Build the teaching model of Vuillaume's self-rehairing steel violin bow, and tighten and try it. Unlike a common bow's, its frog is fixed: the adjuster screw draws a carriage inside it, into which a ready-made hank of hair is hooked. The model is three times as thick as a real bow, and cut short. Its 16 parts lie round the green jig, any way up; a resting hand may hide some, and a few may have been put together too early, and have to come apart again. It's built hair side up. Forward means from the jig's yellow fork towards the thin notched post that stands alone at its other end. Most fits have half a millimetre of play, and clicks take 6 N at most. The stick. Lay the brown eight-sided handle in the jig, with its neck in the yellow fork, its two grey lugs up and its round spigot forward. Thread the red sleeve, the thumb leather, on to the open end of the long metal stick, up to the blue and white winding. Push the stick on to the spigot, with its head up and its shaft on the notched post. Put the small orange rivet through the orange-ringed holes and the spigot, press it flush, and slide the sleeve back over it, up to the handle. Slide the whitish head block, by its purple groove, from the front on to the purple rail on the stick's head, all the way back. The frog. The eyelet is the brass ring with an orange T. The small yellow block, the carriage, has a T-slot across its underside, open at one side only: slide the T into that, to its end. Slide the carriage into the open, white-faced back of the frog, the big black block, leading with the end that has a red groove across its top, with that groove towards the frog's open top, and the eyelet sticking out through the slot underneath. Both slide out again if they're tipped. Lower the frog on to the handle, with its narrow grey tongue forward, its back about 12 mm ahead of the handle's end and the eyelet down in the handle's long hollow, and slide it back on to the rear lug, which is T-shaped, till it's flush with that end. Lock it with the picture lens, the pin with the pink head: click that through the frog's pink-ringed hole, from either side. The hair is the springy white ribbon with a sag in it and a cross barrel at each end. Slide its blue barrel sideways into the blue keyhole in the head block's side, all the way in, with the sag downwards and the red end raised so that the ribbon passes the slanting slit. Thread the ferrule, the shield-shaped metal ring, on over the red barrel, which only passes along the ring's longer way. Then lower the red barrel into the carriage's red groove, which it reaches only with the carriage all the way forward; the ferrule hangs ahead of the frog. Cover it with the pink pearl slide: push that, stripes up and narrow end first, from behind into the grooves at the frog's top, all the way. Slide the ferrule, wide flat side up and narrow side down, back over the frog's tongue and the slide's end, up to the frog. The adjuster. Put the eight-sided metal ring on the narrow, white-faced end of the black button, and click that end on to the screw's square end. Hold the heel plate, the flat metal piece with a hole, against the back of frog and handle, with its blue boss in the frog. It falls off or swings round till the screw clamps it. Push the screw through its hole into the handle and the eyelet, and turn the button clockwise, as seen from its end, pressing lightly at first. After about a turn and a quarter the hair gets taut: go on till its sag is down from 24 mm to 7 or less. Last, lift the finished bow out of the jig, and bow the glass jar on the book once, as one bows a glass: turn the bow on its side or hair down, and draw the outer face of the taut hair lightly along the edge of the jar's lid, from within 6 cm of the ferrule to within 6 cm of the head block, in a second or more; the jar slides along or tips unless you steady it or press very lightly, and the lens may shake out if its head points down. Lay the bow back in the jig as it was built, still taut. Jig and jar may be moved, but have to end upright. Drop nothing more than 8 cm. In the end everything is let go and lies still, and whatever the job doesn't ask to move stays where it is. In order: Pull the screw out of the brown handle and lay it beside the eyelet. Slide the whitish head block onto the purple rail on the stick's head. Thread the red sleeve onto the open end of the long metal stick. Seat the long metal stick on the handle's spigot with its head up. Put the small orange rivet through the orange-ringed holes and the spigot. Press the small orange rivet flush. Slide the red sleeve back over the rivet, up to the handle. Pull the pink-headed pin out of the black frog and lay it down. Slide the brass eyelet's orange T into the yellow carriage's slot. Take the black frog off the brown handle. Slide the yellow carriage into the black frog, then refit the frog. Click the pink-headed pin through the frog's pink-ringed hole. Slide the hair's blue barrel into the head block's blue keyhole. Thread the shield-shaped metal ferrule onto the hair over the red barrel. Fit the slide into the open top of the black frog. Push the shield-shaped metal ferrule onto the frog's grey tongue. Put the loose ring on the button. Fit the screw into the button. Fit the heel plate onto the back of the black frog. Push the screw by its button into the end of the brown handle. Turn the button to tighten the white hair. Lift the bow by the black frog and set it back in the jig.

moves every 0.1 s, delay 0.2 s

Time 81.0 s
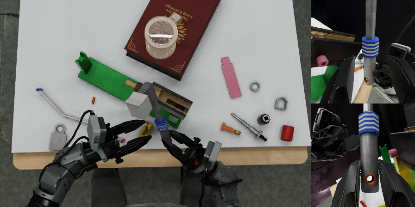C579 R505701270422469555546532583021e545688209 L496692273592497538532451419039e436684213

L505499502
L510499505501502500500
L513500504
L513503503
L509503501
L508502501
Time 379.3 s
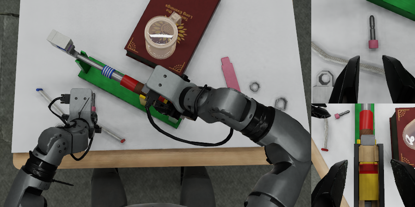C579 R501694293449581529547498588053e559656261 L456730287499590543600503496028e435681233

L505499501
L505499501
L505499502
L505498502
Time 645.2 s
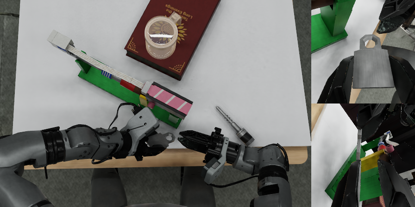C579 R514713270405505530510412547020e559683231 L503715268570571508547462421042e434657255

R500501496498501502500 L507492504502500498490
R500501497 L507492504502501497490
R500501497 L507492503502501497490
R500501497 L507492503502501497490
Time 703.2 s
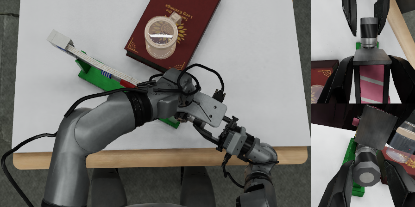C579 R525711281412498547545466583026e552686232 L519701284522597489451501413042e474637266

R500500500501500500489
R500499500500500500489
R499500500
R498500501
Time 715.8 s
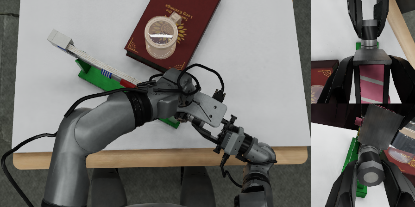C579 R524711281412498547545467583028e551687232 L519701284522597489451501413042e474637266

hold
hold
R501499500490500505490
R501499500479499511490
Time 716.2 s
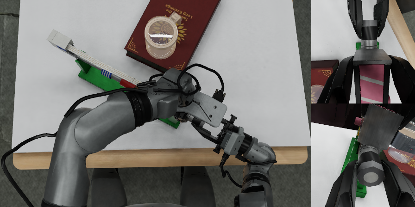C579 R524711281412498547545467583028e551687231 L519701284522597489451501413042e474637266

R499499500472498515490
R499499501469499517490
R500499501468499517490
R499499500468499517490
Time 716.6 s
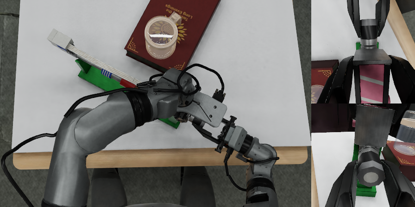C579 R524711281412498547547497588028e555686226 L519701284522597489451501413042e474637266

R500499500468500518490
R500499500468500518490
R500499500468500518490
R500500500468500518490
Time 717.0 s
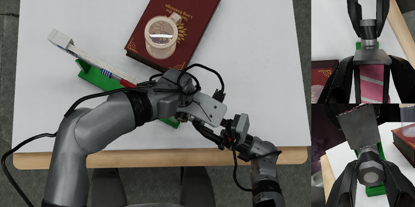C579 R524711281412499547544534583028e558685223 L519701284522597489451501413042e474637266

R500500500468500518490
R500500500467500518490
R500500500500500500490
R500500500500500500490
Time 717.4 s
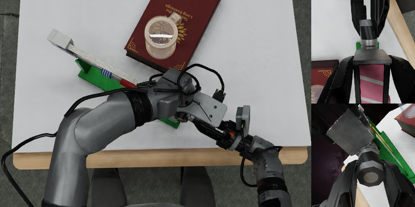C579 R524711282412498547533569564028e560683224 L519701284522597489451501413042e474637266

hold
R501500500495500502490
hold
hold
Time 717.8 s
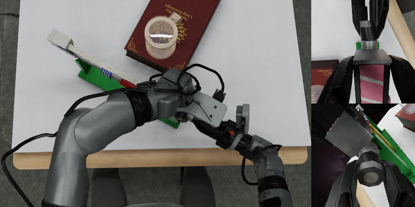C579 R524711282412498547531572562028e560683224 L519701284522597489451501413042e474637266

hold
hold
L500500500500500500514
L500500500500500500510
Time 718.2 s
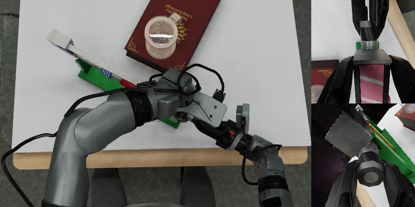C579 R524711282412499547531573561028e560683224 L519701284522597489451501413042e474637266

L503499498
L503499498
L503499498
L503499498
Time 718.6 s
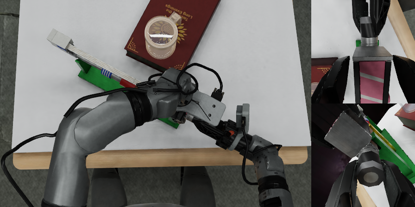C579 R524711282412499547531573561028e560683224 L518702285521597490453501412053e474637266

L501492499
L499485500
L498479499
L499479497
L495484497499496493500
L491490497500490488500
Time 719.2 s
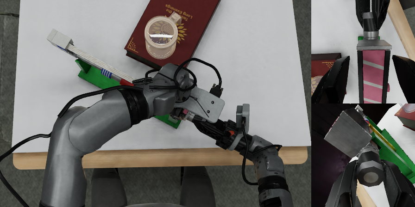C579 R524711282412499547531573561028e560683224 L516696286521597491452502412053e470634266

L489493496500487484500
L491496492500488484500
L491496493500488483500
L491496493500488483500
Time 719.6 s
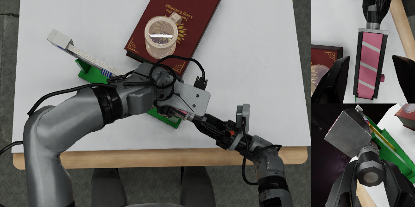C579 R524711282412499547531573561028e560683224 L511693288534594497466509406053e461632266

L491495494501488482500
L492495494501489482500
L492495494502489482500
L492495495502489482500
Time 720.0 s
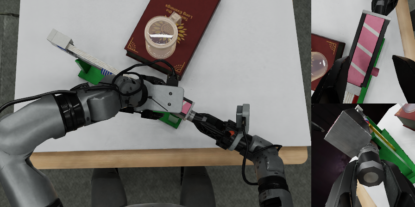C579 R524711282412499547531573561028e560683224 L503693288553585508490515402053e445635262

L492495495502488481500
L492495496502488481500
L492495497503489481500
L492494498503489481500
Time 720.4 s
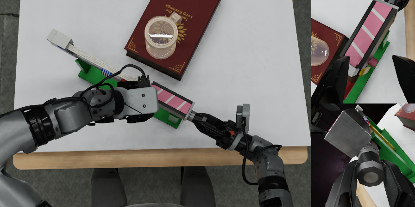C579 R524711282412499547531573561028e560683224 L496694288565573521512517402053e433639255

L491495498504488481500
L490495498504488481500
L490495498504488481500
L489495499504488482500
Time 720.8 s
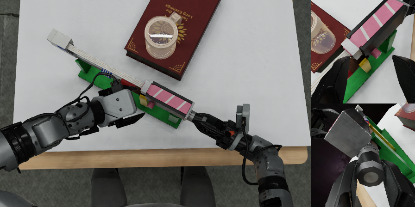C579 R524711282412499547531573561028e560683224 L490695289573558536534514407053e426644247

L488496500504488482500
L486497502504487482500
L485497502504486482500
L484496502504486482500
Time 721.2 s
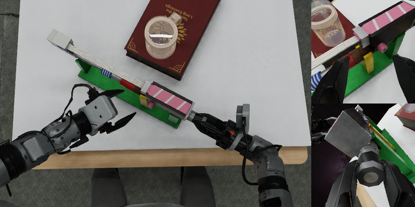C579 R524711282412499547531573561028e560683224 L484696289575542550552508415053e422649241

L484496502504486481500
L483497502504485481500
L484497502504485481500
L484496503504485482500
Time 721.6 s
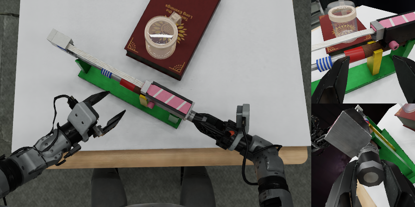C579 R524711282412499547531573561028e560683224 L477698289571527565568499426053e421654237

L483497503504485482500
L482498503504484481500
L481498503503484481500
L481497503503484482500
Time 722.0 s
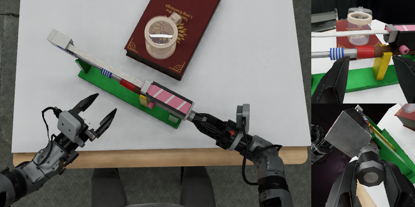C579 R524711282412499547531573561028e560683224 L472699289564513576577489437053e422660234

L487497502502489488500
L489498501502490489500
L489499501501490489500
L489500500501490488500
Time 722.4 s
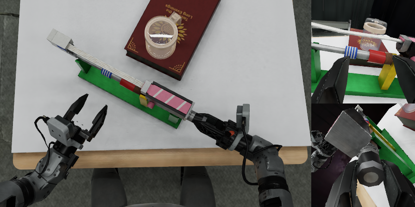C579 R524711282412499547531573561028e560683224 L466699291551500586584477451053e424667232

L492499499501493491500
L493499499501493492500
L493500499500493491500
L492501499500492490500
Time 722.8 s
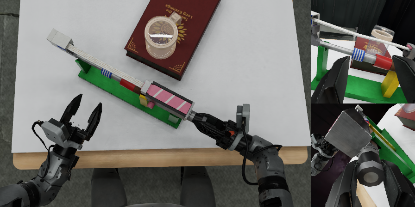C579 R524711282412499547531573561028e560683224 L462699291542494591586469459053e425671231

L492501498500492490500
L495500498500494493500
L498500498500497496500e502505493
L500500498e501503493
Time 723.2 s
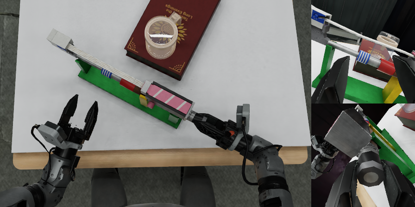C579 R524711282412499547531573561028e560683224 L460699292534491594586462465053e427673230

L503501497
L504500498
L504501497
L503502497
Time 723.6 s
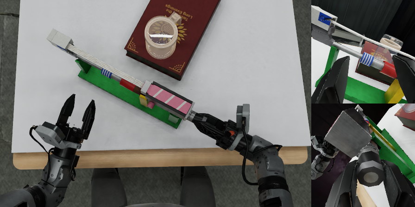C579 R524711282412499547531573561028e560683224 L459699292531490594586461467053e427674228

L503501496
L503502496
L503502497
L503501497
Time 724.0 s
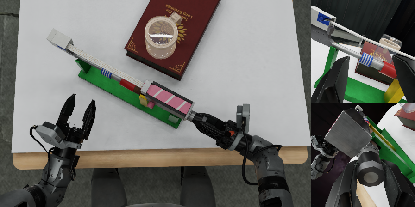C579 R524711282412499547531573561028e560683224 L459699292531490594586461467053e427674228

L503501497
L503501497
L503501497
L503501497
L503501497
L503501497
L503501497
L503501497
L503501497
L502500498
L501499499
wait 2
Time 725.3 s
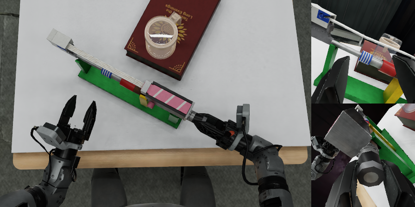C579 R524711282412499547531573561028e560683224 L459699291532490594586460467053e427674228

hold
hold
R501500500491500505490
R500500500483499509490
R500500500476499513490
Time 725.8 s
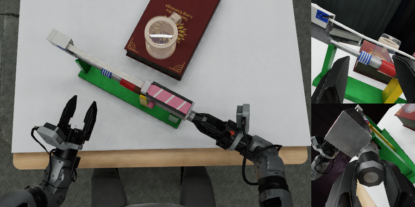C579 R524711282412499547530575559028e561683225 L460699291532490594585460467053e427674228

R500500500474500514490
R500500500482500509490
R500500500491500505490
hold
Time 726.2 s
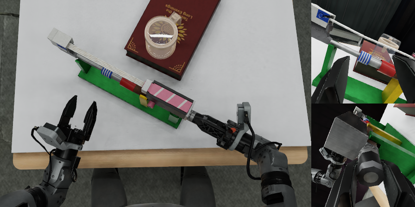C579 R524711282411498547518591538028e561682227 L459699291532490594585460467053e427674228

hold
hold
R500499500500500500514 L492498494497494503500
R500500500500500500511 L484495488494488506500
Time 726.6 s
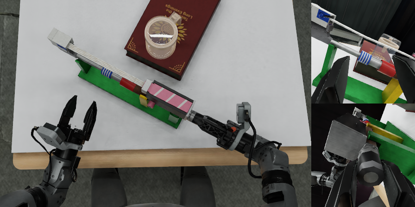C579 R524711282411498546517592536028e561682227 L459699291532490594585460467053e426673227

R508499497500500500507 L482491481493487508500
R514496494 L482490480492487509500
R519496491 L480489480492487509500
R519496491503500502500 L479488479491487509500
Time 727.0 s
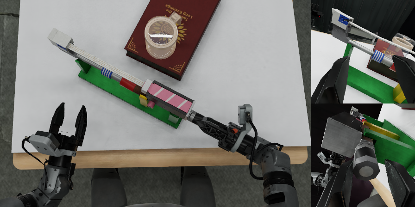C579 R527713280412501547518593533038e562681226 L450698286514502599593466487053e422667224

R512495495503500501500 L478488479491486508500
R505495500503500501500 L478489478491486508500
R501494502503500501500 L477489478490487508500
R499494503503500502500 L477490479490488508500
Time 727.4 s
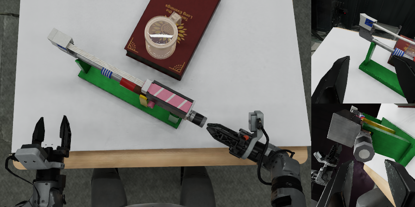C579 R532713277412501547519593532038e564680225 L441694278495514599597477509053e419658220

R499494503503500502500 L486493487493492506500
R499494503503499502500 L489496488494493505500
R499494503503500501500 L488496488493493505500
R499494503503500501500 L487496487493493505500
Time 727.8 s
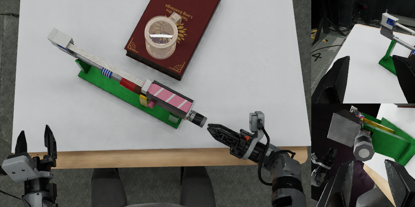C579 R532713277412501547518593532038e564680225 L434691272481523595596486523052e417650218

R498494503503499501500 L492498491494495503500
R499493504503500502500 L493500491494495503500
R499494504503500502500 L492501492494495503500
R499494504503500502500 L492501492494495503500
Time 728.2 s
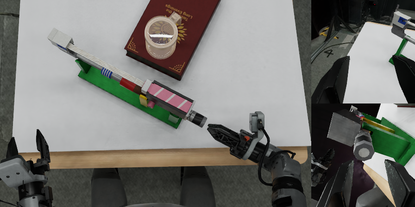C579 R532713277412501547519593532038e564680225 L430689269473527592595493530053e417645218

R499494504503500502500 L492501492494496503500
R498493504503499502500 L493501492494496503500
R498493504503499501500 L493501492494496503500
R499495502 L494502493495496502500
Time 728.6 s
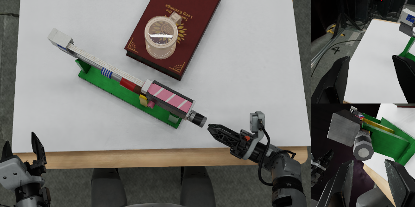C579 R532713277412501547518593533038e564680225 L427688268467531589594497535053e417642218

R499496502 L496502494497498502500
R499497502 L498503496
R500497502 L499502497
R500497502 L500502498
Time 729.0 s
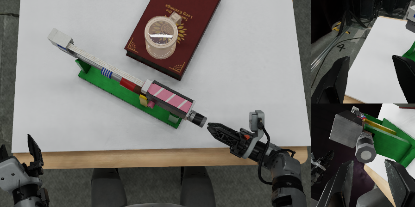C579 R532713277412500547518593533038e564680225 L426688266464533587592500538053e418641218

R500497502 L500502498
R500497502 L500502498
R499497502 L500502498
R500497502 L500502498
R499496502 L500502498
R499497501 L500502498
R499496502 L500501499
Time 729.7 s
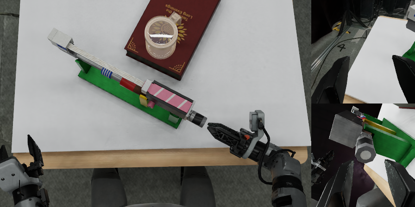C579 R532713277412500547518593533038e564680225 L426688266464533587592500538053e418641218

R500496502 L499502499
R500497502 L499502498
R500497501 L499502498
R500497501 L499501498
R499496502
R499496502
R499496501
R499496501
R500497502
R500497502
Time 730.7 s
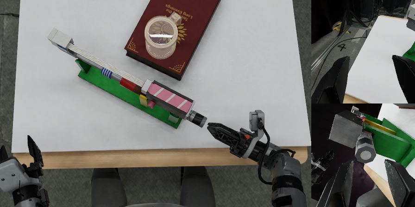C579 R532713277412500547518593533038e564680225 L426688266464533587592501538053e418641218

R500497502
R499496501
R499496501
R499496502
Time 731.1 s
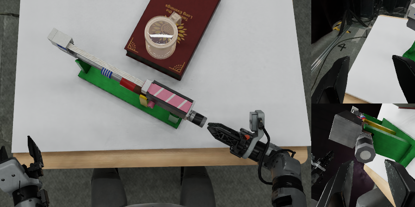C579 R532713277412501547518593533038e564680225 L426688266464534587593501538053e418641218

R500497502
R500497502
R500497502e509491506
R499496502e516481515
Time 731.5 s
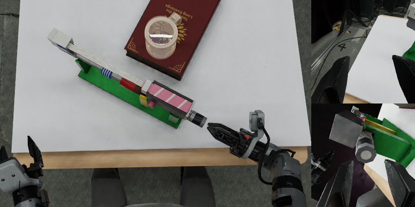C579 R532713277412500547518593533038e565679226 L426688266464534587593501538052e418641218

R499497502e517478520
R497500499500502503500
R498503498499502503500
hold
